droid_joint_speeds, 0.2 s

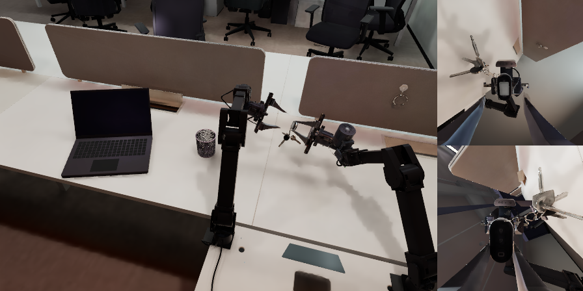R joints 32 134 91 54 -46 131, 456 125 182, 20 97 12, -54 21 -82, 35. L joints 6 124 114 -65 68 -42, 471 193 194, 18 -92 -36, 54 -21 82, 62. Camera -523 171 939, 71 20 -68, 27 -96 0

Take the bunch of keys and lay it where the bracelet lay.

[0.00, 0.00, 0.00, 0.00, 0.00, 0.00, 1.00, -0.09, -0.04, -0.17, 0.38, -0.03, -0.26, 0.28]
